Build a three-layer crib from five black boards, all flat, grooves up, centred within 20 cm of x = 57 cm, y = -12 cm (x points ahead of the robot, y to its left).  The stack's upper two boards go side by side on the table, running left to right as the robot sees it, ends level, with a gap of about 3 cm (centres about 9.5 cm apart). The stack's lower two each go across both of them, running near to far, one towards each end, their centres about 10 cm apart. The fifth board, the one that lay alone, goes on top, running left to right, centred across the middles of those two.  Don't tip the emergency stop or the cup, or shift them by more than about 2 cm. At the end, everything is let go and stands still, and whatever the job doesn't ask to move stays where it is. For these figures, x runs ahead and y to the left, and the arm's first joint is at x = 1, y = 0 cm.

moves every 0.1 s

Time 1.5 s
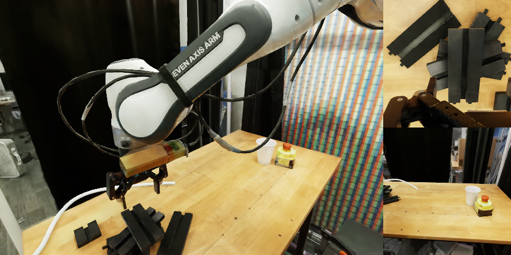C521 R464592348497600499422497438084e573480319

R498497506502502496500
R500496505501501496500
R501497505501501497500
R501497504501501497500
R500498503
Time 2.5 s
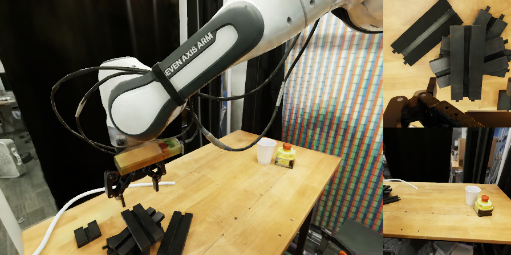C521 R463591350501600500421500439084e571481320

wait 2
R497513501
R493526503500499500500
R489545504
R484558505500498501500
R484556504
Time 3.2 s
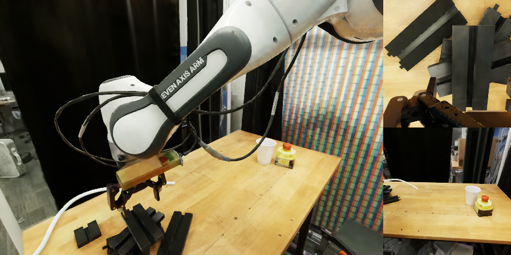C521 R463600350503600500421502438084e567484322

R487549503500499503500
R489533503501500503500
R491521502501500504500
R491511502501500504500
R492507501501500504500
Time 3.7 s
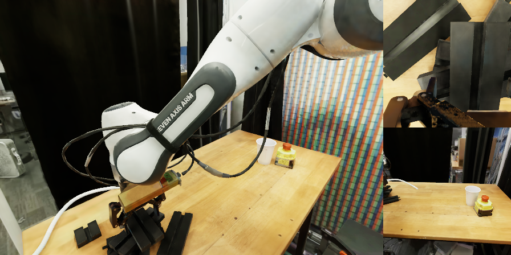C521 R461614351503600499422502437084e561491325

R493504501501500503500
R494503501501500503500
R494502501501500503500
R494501501501500503500
R494501501500500503500
R494501501500500503500
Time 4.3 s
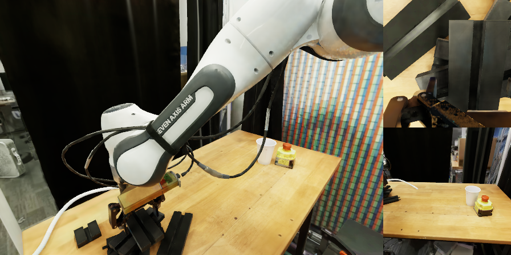C521 R461615351503600500422502437084e560491325

R496501501
R498501500
hold
hold
hold
